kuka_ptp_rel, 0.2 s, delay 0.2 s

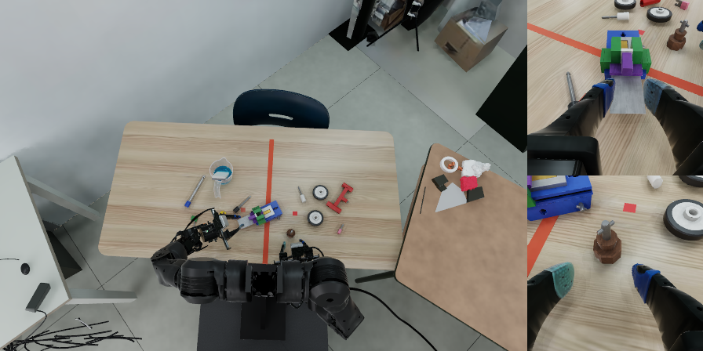R joints -27 22 -39 76 27 -24 27, 161 -104 37, 85 14 -50, 15 -99 0, 53. L joints -16 -40 67 51 -15 -25 -51, 232 99 76, 40 -87 -30, -91 -42 0, 26. Camera -41 -6 1324, 35 1 -94, 2 -100 -1

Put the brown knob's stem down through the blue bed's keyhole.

R: PTP_REL {A1 1.25, A2 -0.65, A3 0.05, A4 -1.25, A5 0.03, A6 0.15, A7 -0.56}
R: GRIP(53.9)
L: GRIP(26.3)
